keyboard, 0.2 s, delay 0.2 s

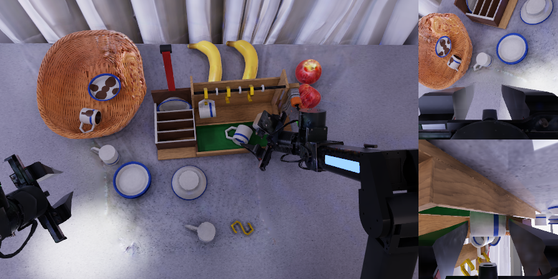R 118 767 344, -77 51 37, -43 -1 -90, 53. L -283 602 163, 15 82 55, 47 43 -77, 43. Camera 804, 1 92 40, 100 -1 0

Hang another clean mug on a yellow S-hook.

R> x40
